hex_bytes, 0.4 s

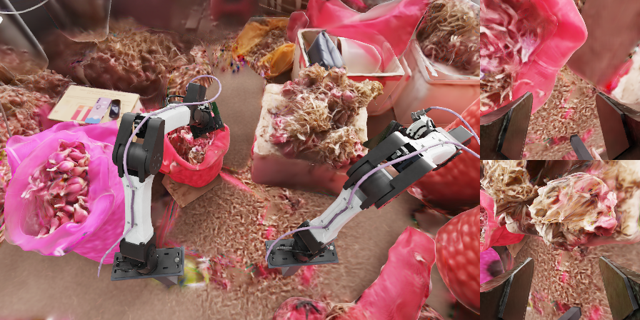R 424 732 492, -29 55 79, 84 53 -7, 75. L -111 846 647, 26 83 49, 91 -37 16, 72. Camera 1190, -1 85 52, 100 1 0

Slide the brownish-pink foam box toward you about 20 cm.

AECC519DB895966A7E2597A0A2D93A6308A67C42D7
